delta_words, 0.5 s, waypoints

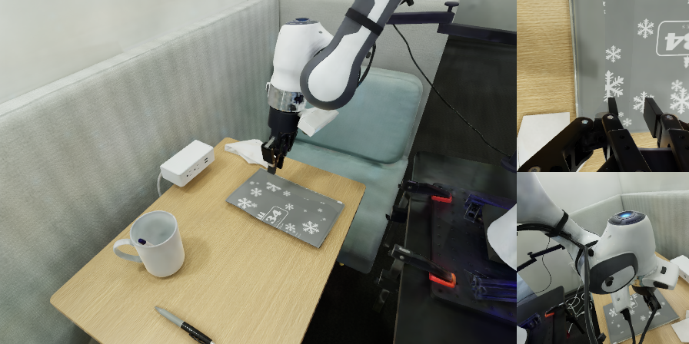R 45 522 599, -11 98 -13, -56 -17 -81, 31. Camera 604, 0 67 74, 100 0 0

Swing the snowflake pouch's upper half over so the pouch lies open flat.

R right 23 down 12 away 36 tipnear 2 ccw 1 open 1
